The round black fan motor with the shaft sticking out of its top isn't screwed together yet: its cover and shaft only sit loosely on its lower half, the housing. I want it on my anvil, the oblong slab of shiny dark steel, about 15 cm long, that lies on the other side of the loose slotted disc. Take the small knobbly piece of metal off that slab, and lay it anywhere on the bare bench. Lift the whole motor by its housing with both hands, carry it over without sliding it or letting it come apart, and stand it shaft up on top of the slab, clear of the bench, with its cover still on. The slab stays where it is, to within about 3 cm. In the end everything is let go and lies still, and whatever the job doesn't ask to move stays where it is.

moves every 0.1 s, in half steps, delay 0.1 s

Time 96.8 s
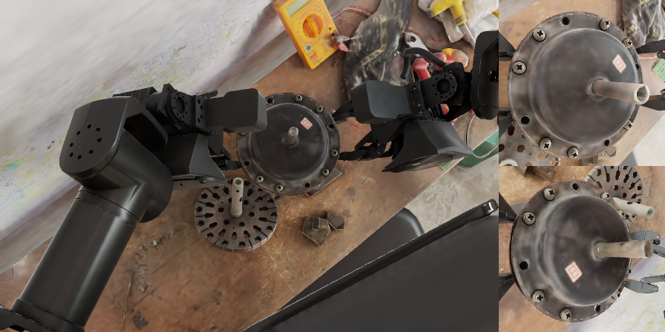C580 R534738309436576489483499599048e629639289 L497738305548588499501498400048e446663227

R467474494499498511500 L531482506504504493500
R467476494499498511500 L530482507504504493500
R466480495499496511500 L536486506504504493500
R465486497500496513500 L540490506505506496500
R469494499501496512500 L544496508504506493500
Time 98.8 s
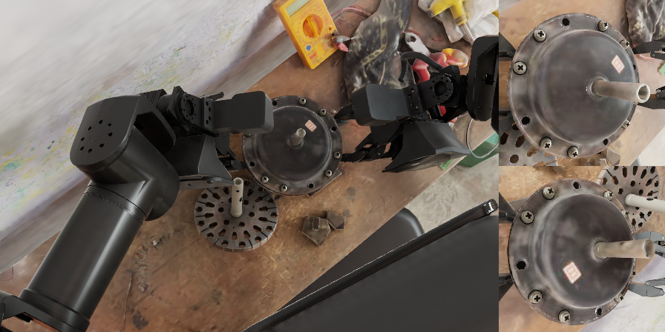C580 R535745309436576487481500598048e627644288 L498743305547588499501498400048e448662229

R464476494499498511500 L533484502502504492500
R464476494499500511500 L532484504502504492500
R464476494499500511500 L532484504502504492500
R464476494501498512500 L533484502504504493500
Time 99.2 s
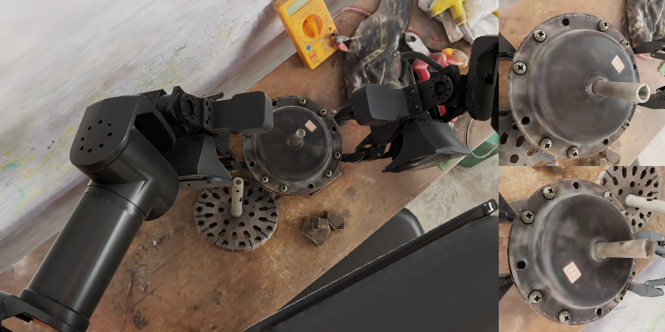C580 R535745309436576487481501598048e627644288 L498743305547588499501498400048e448662229

R466476495501498512500 L533484502504504493500
R466476495499498511500 L533484502502504492500
R464476494499498511500 L533484502502504492500
R464476494499500511500 L532484504502504492500
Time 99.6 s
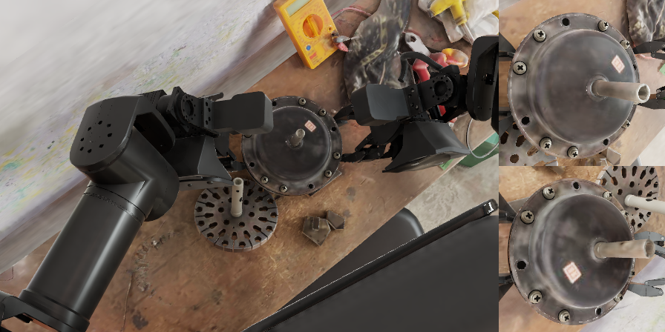C580 R535745309436575487481501598048e627644288 L498743305547588499501498400048e448662229

R465476497500500509500 L532484504504504493500
R465476497500498509500 L532484504504504493500
R465476497501498512500 L532484504504504493500
R465474497501498512500 L532484504502504492500
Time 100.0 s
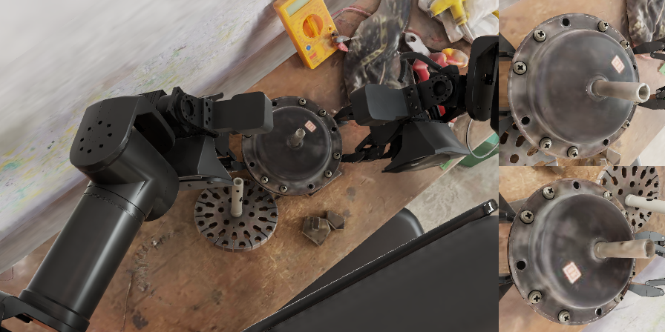C580 R535745309436576487481501598048e627644288 L498743305547588499501498400048e448662229

R466476495501498512500 L533484502502504492500
R466476495501498512500 L533484502502504492500
R475484496500500509500 L527488501501504494500
R483492498498500504500 L521492500499504497500
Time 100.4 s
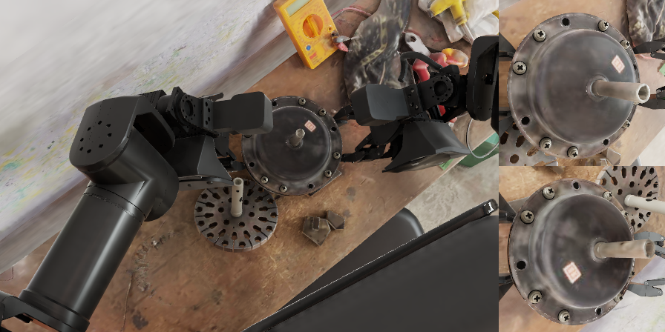C580 R535745309435575487481500598048e627644288 L498743305548588499501498400048e448662229

R494496499 L512494499
R501498503499500502500 L501498498501500498500
R511496504 L490498497
R522496505 L479496497
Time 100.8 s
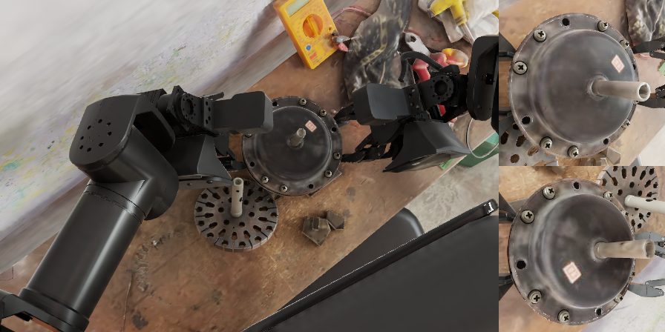C580 R535745309435575487481501598047e627643288 L498742305548588499500498400047e447662229

R528494506 L471488498499498502500
R529494505 L472480501
R528472504 L480448503501500507500
R528450504 L480424503501500512500e462478498
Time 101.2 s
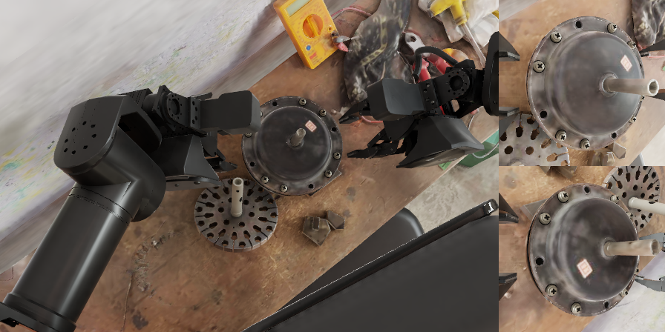C580 R540742310435575487481501598047e630639289 L492738304545589497501496400047e443660228

R527440505501500498514 L487410507503502511500e462474502
R523440503501500498514 L490412501502502513500
R521438500500500500539 L490414501502502513533
R521438503500500500533 L495414502501502510533
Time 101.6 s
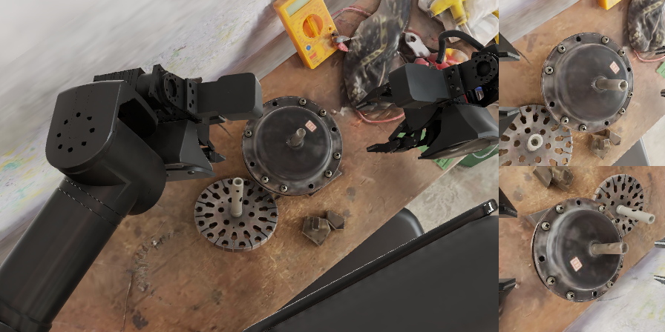C580 R545729311435575487482501598069e635628291 L490720304537593498501497400057e437656229

R518452501500498500535 L495434502501500507540
R512466499500498500520 L498452504503500504532
R505484498500500500511 L497478501501500503521
R503494499 L497492501502500501509
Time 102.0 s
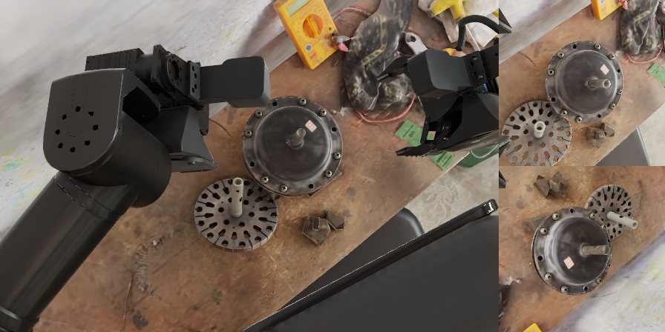C580 R548722312435575487481500598103e638620292 L489710305534594498501498400103e435653230

hold
hold
hold
hold
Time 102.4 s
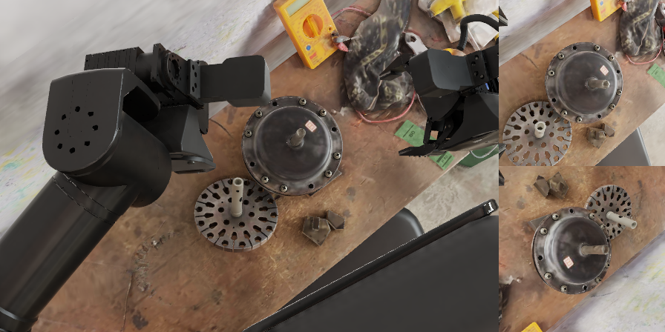C580 R548722312435575487481501598104e638619292 L489710305533594499501498400105e435652231

hold
hold
hold
hold
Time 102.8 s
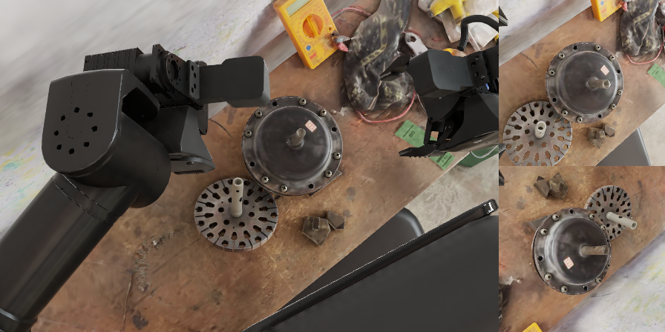C580 R548722312435575487481501598104e638619292 L489710305533594499501498400105e435652230

hold
hold
hold
hold
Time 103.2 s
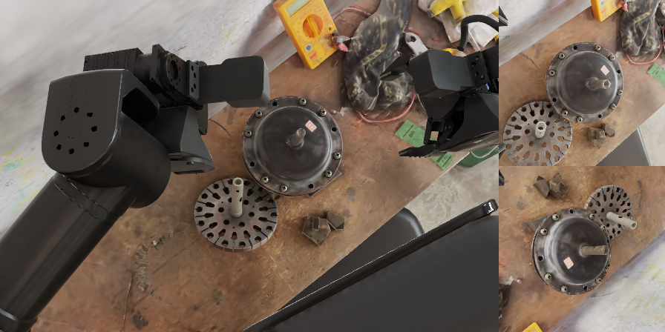C580 R548722312435575487481501598104e638619292 L489710305533594499501498400105e435652230

hold
hold
hold
hold
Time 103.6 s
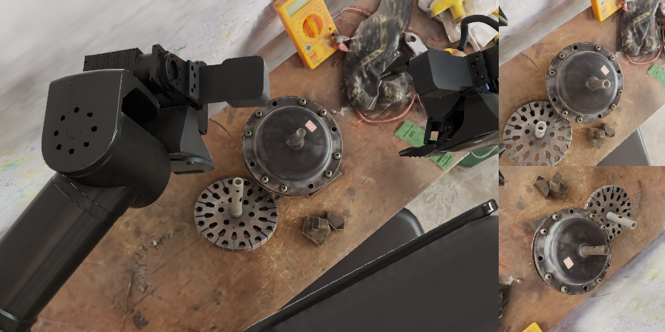C580 R548722312435575487481501598104e638619292 L489710305533594499501498400105e435652230

done
